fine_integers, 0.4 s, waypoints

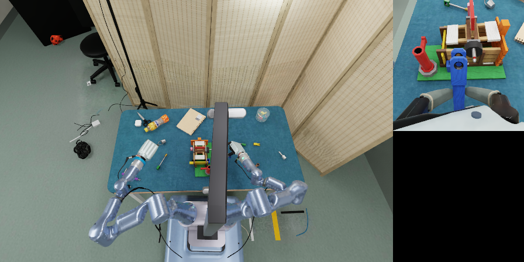R 401 -135 146, -2 73 -68, 100 1 -2, 15, tips -6 77 131, -4 117 139, -12 86 85, -30 86 81, -49 91 78. L 351 317 270, 33 5 -94, 82 -51 26, 21, tips -8 72 134, -6 118 141, 5 86 85, 23 87 81, 41 93 78. Camera -154 43 1403, 49 1 -87, -1 -100 -1
40056,-13489,14647,-17348,-17333,-7335,1495,-610,7705,13145,-407,11694,13856,-1216,8584,8535,-3005,8556,8063,-4916,9083,7799,35117,31666,27036,25848,14873,4688,2124,-792,7198,13372,-596,11842,14065,465,8571,8534,2260,8688,8114,4113,9336,7840

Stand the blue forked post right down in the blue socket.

38174,-4617,17194,-14332,-14649,-10055,0,-610,7697,13148,-406,11689,13854,-1216,8584,8535,-3008,8555,8077,-4913,9083,7790,35117,31664,27037,25836,14883,4675,2709,-792,7207,13369,-593,11756,14032,469,8569,8550,2260,8688,8114,4113,9336,7840
